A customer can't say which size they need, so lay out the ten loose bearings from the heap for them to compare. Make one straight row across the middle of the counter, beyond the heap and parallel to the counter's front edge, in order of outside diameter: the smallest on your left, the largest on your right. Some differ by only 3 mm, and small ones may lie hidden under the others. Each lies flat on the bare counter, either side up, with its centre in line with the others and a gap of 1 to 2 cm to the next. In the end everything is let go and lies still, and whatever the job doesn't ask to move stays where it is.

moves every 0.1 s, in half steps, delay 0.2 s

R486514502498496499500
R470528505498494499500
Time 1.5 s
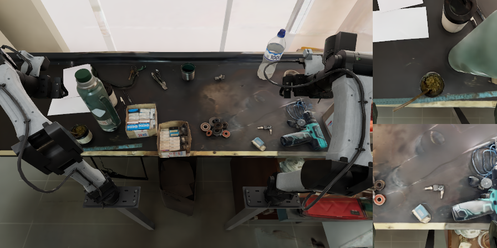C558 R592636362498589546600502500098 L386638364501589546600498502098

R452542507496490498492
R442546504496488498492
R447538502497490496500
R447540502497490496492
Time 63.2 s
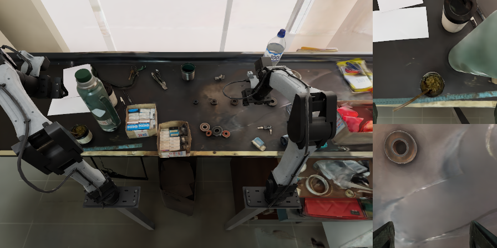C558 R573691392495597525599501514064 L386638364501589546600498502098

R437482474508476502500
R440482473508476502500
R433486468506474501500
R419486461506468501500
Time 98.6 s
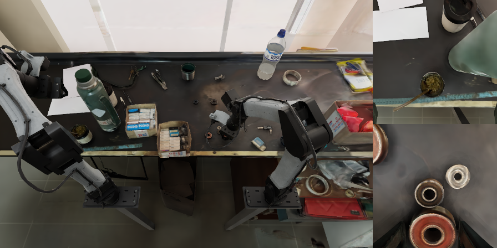C558 R546709362487599507551501586042 L386638364501589546600498502098

R501500498500500500494
R501500498500500500493
R500492500502500501490
R498482504504500502504
R497468505509500505500
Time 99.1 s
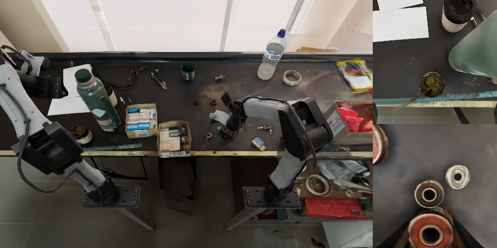C558 R546709362487599507551501586037 L386638364501589546600498502098

R494452511512500506500
R494442511514500507490
R494440512514500507490
R494452512512500506504
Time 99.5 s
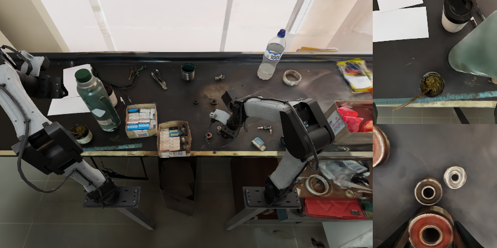C558 R546707363486599509551500586037 L386638364501589546600498502098

R493462514511500506500
R494468512509500505500
R494470511507500504490
R494470512507500504490
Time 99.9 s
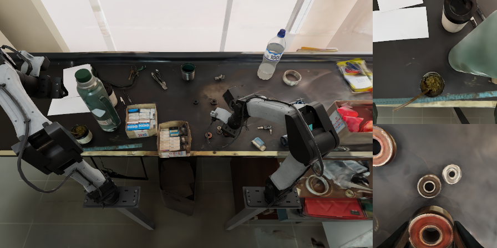C558 R546704363485598511551498586037 L386638364501589546600498502098

R494470512509500505504
R494474512509500505500
R496484507
R498494504502500501490
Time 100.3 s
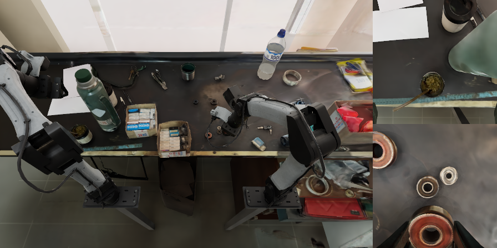C558 R545702363484598513551497586037 L386638364501589546600498502098

hold
R500500500500500500504
hold
R502498521498502499500
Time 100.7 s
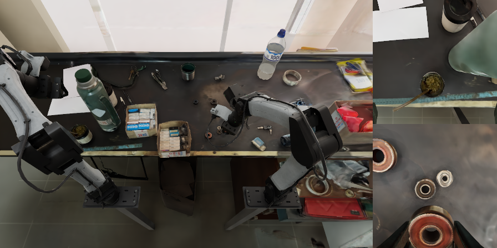C558 R545701364483597515551496586037 L386638364501589546600498502098

R505496543498504499490
R506500571496508498490
R516514578491510495504
R518520574488510496500
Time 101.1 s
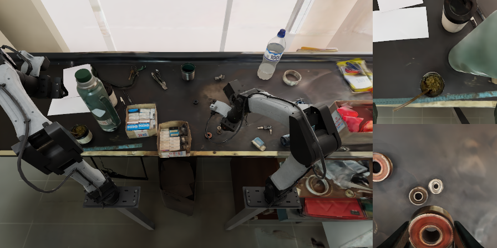C558 R544697369482597517552495585037 L386638364501589546600498502098

R517518576488510496500
R516516578488510496500
R515516580490510497490
R515520580490510497490
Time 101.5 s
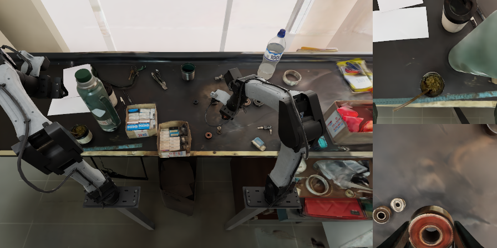C558 R545697382485598514558497581037 L386638364501589546600498502098

R517522581490510497504
R516526574490508497500
R516538565492506498500
R514546557492506498490
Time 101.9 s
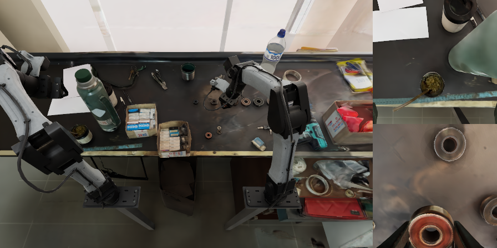C558 R546695396486598513562498578037 L386638364501589546600498502098

R513550545490504497504
R513544527490502497500
R512548515492502498500
R512550511494500499490
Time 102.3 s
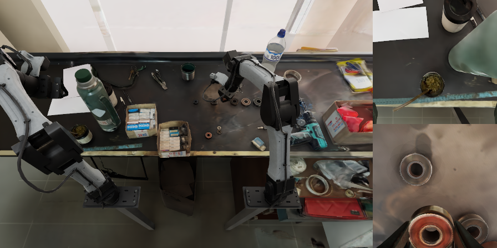C558 R546698406487598512564499577037 L386638364501589546600498502098

R512556508492500498490
R511556510494500499504
R510550507
R510548507
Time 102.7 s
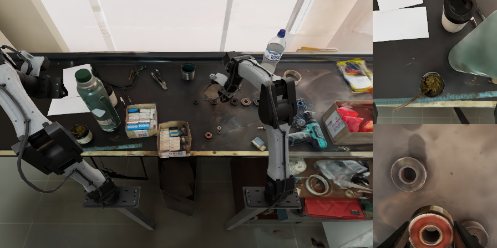C558 R547701407487599511565500576037 L386638364501589546600498502098

R512550504494500499490
R512556502492500498490
R512552499492500498504
R513548497492500498500
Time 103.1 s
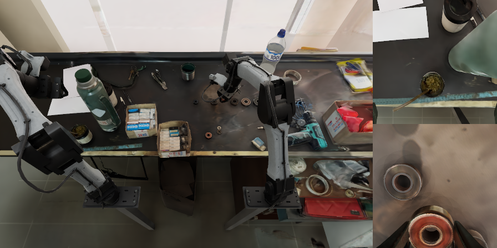C558 R546703409487598513565499576037 L386638364501589546600498502098

R513542497492500498500
R513542496492500498500
R513542496492500498490
R513540496492500498490
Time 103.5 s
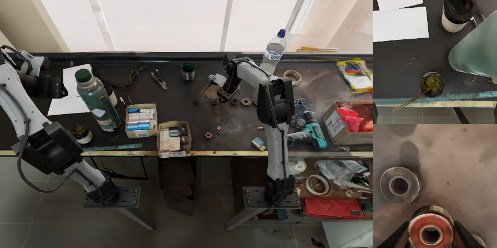C558 R546704409487598512565499576037 L386638364501589546600498502098

R512536495492500498504
R507522495
R503510495
R500504496
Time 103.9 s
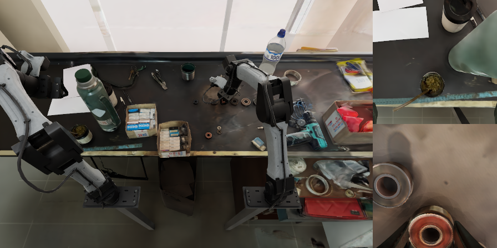C558 R548708409488599510565501576037 L386638364501589546600498502098

R500504496498500499490
R500502496
R499500497500500500504
hold
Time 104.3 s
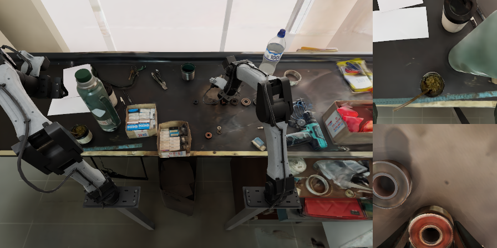C558 R548709409488599509565501576037 L386638364501589546600498502098

hold
R500498500500500500490
hold
R500498500500500500514
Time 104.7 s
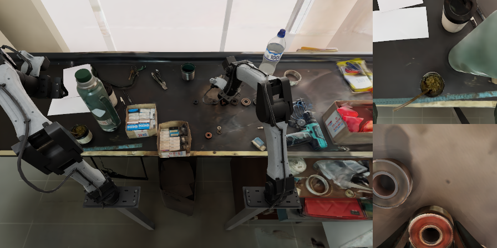C558 R548709409488599509565501576037 L386638364501589546600498502098

R500498500500500500509
R500498500500500500505
hold
hold
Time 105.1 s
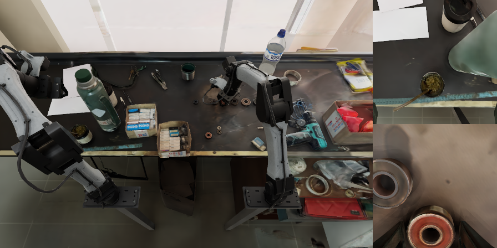C558 R548709409488599509565501576047 L386638364501589546600498502098

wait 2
R498482504504500502500
R496466507508500502500
R496438512514500503500
R494410515521500507500
R486388493521506507500
R478380468517512506500
R471412442512520506500
